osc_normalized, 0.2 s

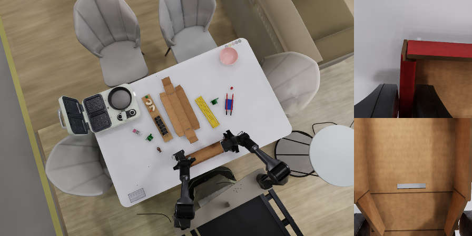R 301 -185 31, 1 21 -98, 100 -1 1, 67. L 303 140 26, -2 0 -100, -1 -100 0, 9. Camera 401 135 1497, 13 -5 -99, -42 -91 -1

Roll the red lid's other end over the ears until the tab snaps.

[-0.020, -0.010, 0.007, -0.003, 0.002, 0.000, -0.09, -0.001, -0.003, 0.002, 0.000, 0.000, 0.000, 1.00]
